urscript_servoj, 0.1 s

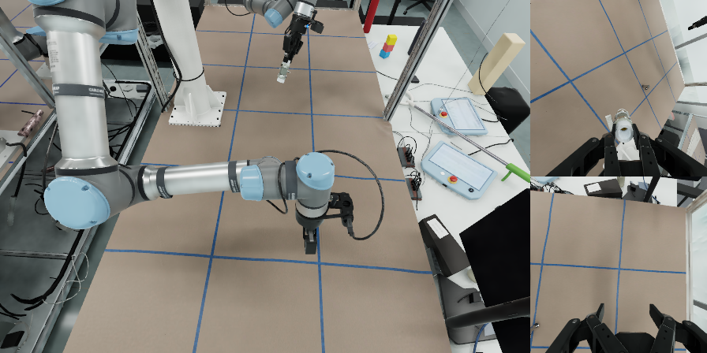R joints 91 -89 96 -93 131 -1, 522 -805 257, 7 -5 -100, 4 -100 5, 88. L joints -46 -141 -93 -99 -148 -39, 450 -13 313, -26 -46 -85, -50 -69 53, 34. Camera 414 -1121 1004, -3 57 -82, 100 6 0
servoj([1.5924, -1.5454, 1.6786, -1.6218, 2.2860, -0.0228]) # right
rq_move(0) # right
servoj([-0.7944, -2.4635, -1.6218, -1.7203, -2.5748, -0.6871]) # left
rq_move(156) # left

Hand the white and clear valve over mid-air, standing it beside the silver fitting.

servoj([1.5449, -1.5269, 1.7007, -1.6017, 2.2575, -0.0057]) # right
servoj([-0.7947, -2.4624, -1.6210, -1.7204, -2.5745, -0.6866]) # left
rq_move(255) # left
